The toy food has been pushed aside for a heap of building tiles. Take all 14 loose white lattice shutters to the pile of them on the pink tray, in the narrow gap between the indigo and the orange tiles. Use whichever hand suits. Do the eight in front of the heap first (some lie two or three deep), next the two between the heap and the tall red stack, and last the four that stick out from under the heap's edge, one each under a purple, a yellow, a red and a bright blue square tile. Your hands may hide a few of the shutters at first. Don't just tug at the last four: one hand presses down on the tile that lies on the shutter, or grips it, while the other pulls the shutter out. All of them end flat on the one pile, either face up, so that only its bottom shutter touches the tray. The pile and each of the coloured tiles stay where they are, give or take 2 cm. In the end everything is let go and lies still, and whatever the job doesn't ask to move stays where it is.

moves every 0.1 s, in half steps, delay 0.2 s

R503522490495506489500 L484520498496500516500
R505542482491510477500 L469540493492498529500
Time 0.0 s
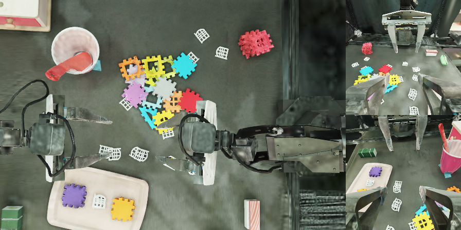C582 R514668242418558499495490401052 L491666245594534498500505600051

R506552473490512472500 L456548496493498537500
R505546462490510472500 L452544495493496537500
R509544463492512473500 L446540498495496538500
R511544463492514473500 L439540499495494538500
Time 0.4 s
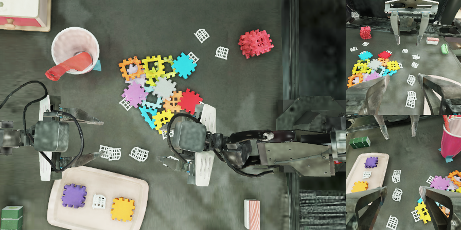C582 R516678239430572501484486402052 L483675245584554498496510599051

R513542464494514473500 L435536501495492538500
R517540464494514473500 L435534503497490538500
R519536464496514471500 L430532508501490536500
R524538463498514471500 L428528510503490537500
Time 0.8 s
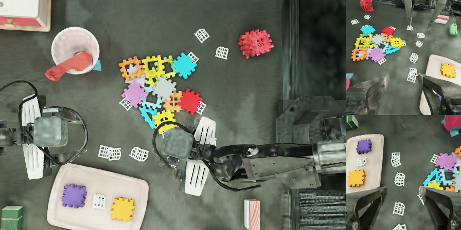C582 R519687235443582504473486405052 L473682246570571500487512598051

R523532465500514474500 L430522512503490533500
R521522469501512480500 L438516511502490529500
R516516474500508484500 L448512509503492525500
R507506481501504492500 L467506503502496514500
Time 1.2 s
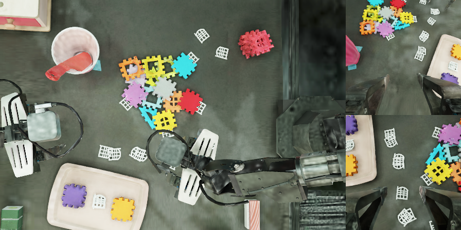C582 R525695230461592508460491409052 L460687249552585506477507597051

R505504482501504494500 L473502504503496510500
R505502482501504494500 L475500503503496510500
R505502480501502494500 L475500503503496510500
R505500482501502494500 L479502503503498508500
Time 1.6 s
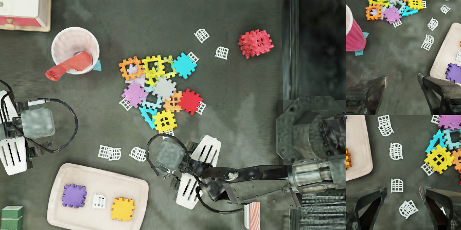C582 R528698228468594510456494410052 L455688250544589509472504596051

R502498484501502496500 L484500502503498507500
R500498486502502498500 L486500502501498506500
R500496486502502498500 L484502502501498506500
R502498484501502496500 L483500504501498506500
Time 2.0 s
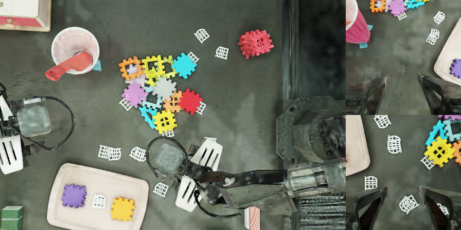C582 R529699227472595511454497411052 L451688251540591510470502595051

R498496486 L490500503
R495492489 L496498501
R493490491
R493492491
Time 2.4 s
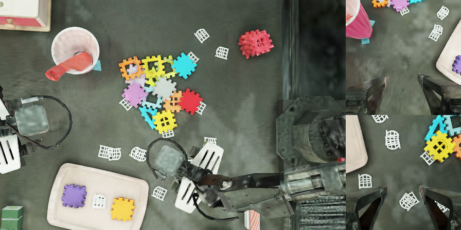C582 R530700226475596512452498412052 L450688251538592511469501595051

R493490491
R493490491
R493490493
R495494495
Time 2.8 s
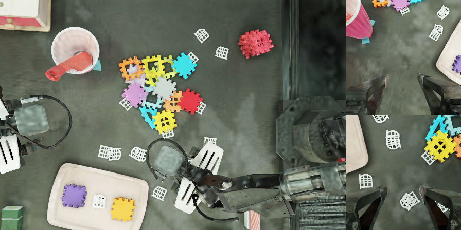C582 R530700226474596512453498412052 L450688251538592511469501595051

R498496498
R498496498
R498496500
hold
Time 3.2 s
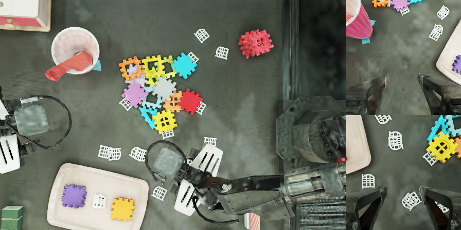C582 R529699225474596512453498412052 L450688251538592511469501595051

hold
R487496480
R475496460500498502500
R472502445
R475508446502496500500
R480508457
R484508467502496498500
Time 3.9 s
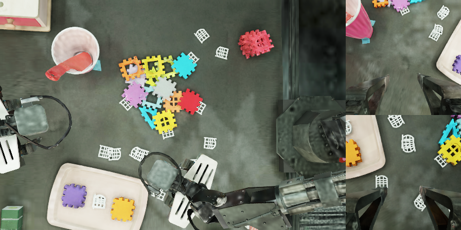C582 R524697217472595511454496411052 L450688251538592511470501595051

R487510476
R489508480
R492508483
R494508483
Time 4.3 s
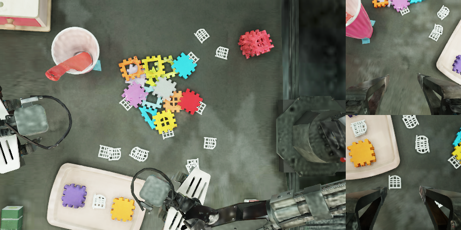C582 R521697211471595511455497411052 L450688251538592511470501595051

R494508485
R494508485
R494508485
R497508492
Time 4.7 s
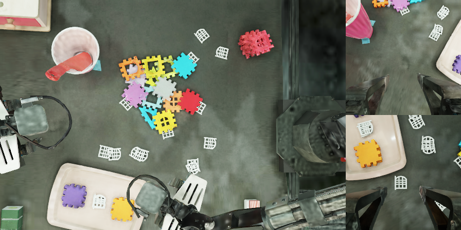C582 R520697209471595511455497411052 L450688251538592511470501595051

R501508496
R504510499
R502508500
R502508500
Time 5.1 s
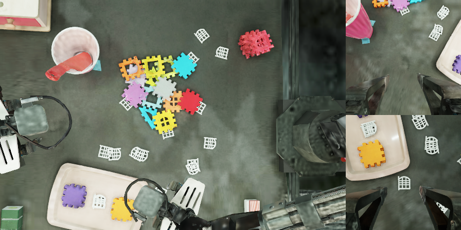C582 R519697208471595511455497411052 L450688251538592511470501595051

R502508500
R502506500
R502504500
hold
hold
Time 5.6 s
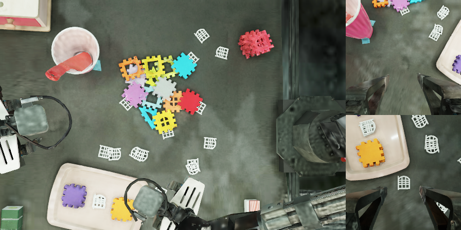C582 R519698208472595511455498411052 L450688251538592511470501595051

hold
R504522501
R504542499
R506538503
R508538503
R507538505
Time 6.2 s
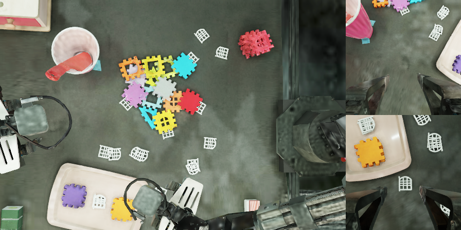C582 R519703207471595511455497411052 L450688251538592511470501595051

R509540505
R507528505
R507524505
R507522507
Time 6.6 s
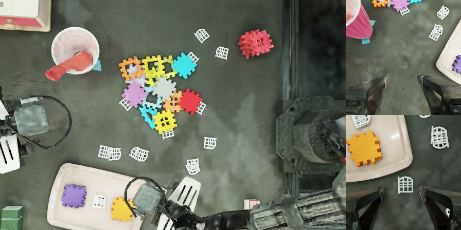C582 R519708207471595511455497411052 L450688251538592511470501595051

R507518505
R507514505
R509514505
R509516505
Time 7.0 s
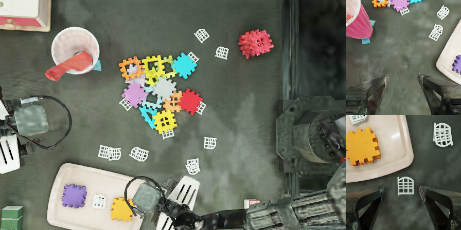C582 R519710207471595511455497411052 L450688251538592511470501595051

R507514507
R507512505
R507514507
R507512507
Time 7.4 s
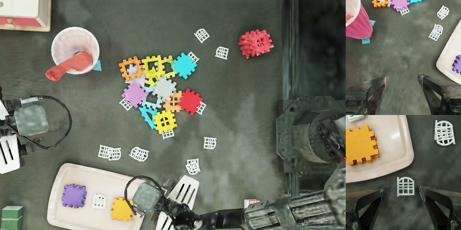C582 R519712207471595511455497411052 L450688251538592511470501595051

R509512505
R509510505
R509510507
R509510507
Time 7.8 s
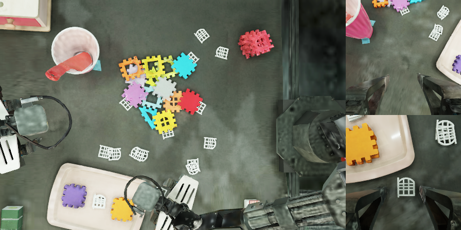C582 R519712207471595511455497411052 L450688251538592511470501595051

R509510507
R507510507
R507510505
R507510505
R507510507
R507510507
R507510507
R507510507
R507508505
R507510507
R507508505
R505506505
R503502505
R505502505498502498495
R505504505498502498495
R505504505500500498492
R505504507500500498492
R505502505500500498492
